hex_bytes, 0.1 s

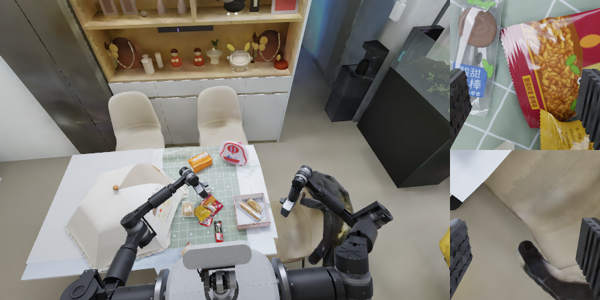R 312 1173 538, 1 100 -1, 62 0 79, 55. L -160 1257 700, 28 96 8, 54 -8 -84, 54. Camera 1342, -2 77 64, 100 2 0

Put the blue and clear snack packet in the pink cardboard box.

8008008008008008004DE80B7907E580E83A87456B
